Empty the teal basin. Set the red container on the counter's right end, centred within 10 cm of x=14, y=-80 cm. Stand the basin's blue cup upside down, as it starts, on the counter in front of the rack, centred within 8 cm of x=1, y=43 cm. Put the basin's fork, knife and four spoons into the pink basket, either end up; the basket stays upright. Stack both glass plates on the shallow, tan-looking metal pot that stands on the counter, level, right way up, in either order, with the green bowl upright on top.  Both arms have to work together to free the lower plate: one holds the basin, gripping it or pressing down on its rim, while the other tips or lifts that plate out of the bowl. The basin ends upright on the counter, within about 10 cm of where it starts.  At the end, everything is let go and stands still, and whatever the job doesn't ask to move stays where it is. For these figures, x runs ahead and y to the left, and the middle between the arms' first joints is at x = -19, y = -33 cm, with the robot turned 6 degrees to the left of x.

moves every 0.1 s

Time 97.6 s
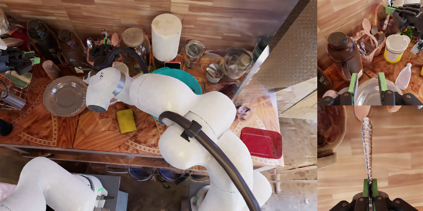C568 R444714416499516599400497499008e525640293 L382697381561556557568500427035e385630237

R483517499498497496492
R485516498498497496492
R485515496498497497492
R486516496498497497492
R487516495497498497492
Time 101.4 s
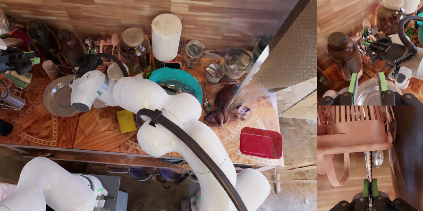C568 R419744421494529596400497495008e510668305 L382697381561556557568500427035e385630237

R496530506499500501492
R497522506
R497515506
R497508506501500501532
R497505506501500501532
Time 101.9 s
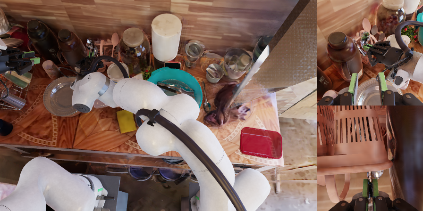C568 R418750421494531595400497495009e509671306 L382697381561556557568500427035e385630237

R498504505501500501530
R499505505501500501520
R499506504501500501510
R499506502
R499504501
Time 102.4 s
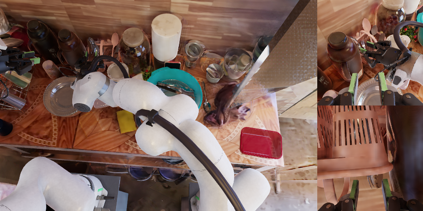C568 R418751422494530595400497495040e508673306 L382697381561556557568500427035e385630237

hold
hold
R500497500
R500498500
hold
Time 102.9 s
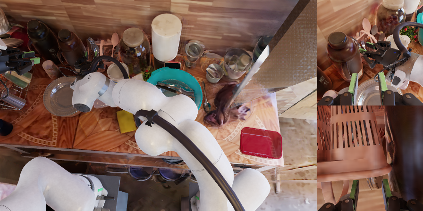C568 R418751423494530595400495495040e508673306 L382697381561556557568500427035e385630237

hold
hold
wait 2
R502495490
R502490481
R503484471
